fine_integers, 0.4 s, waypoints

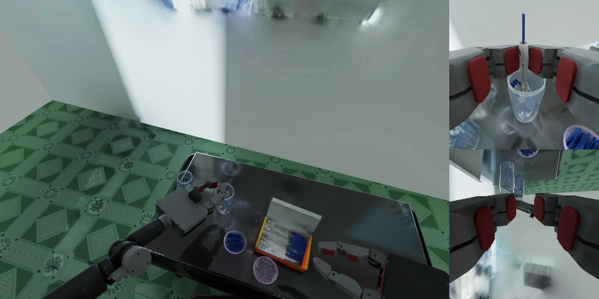R 270 -268 292, 50 78 -37, -84 54 1, 34. L 556 16 210, 72 -62 -31, -66 -75 -3, 13. Base. Camera 81 0 944, 67 0 -74, 1 -100 1
27019,-26768,29173,-9572,17657,6640,3381,55602,1646,21018,21147,-8233,15514,1329,0,0,0

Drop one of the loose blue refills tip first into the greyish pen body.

27025,-26771,29172,-9571,17657,6639,3363,55590,1644,20640,21152,-8213,15502,1294,3,-1,-7
